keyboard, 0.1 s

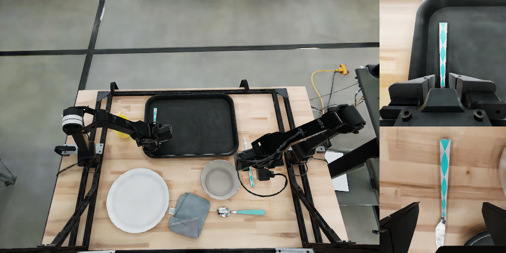R 252 930 268, 1 100 1, -100 1 -9, 58. L -187 1005 488, -2 75 66, 100 1 3, 19. Camera 1024, -1 90 44, 100 1 0

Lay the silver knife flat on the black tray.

R> w1 L> a1
